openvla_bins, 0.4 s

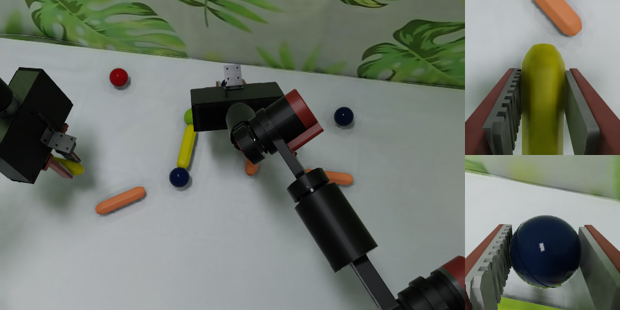R -3 -118 1023, -8 -36 93, 99 -9 5, 35. L -261 16 932, 29 51 81, -29 86 -43, 21. Camera 932, 0 -45 -90

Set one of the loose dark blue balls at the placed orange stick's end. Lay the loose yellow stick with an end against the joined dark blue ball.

136 185 104 113 141 152 0 128 128 128 128 128 128 0
